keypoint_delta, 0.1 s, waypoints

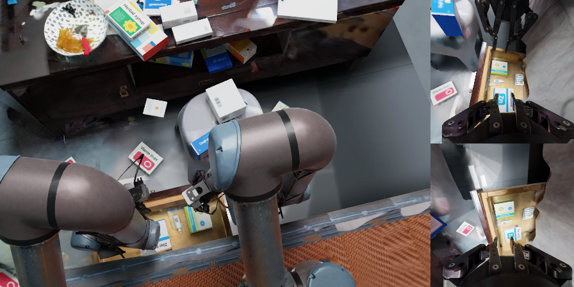R -75 1378 268, -45 88 -16, 10 -13 -99, 33. L -215 1381 213, 37 92 -12, 27 -23 -93, 32. Camera 1695, 0 95 32, 100 0 0

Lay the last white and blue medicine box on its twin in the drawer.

R542446532504500499501501507 L548449530499499501503498492
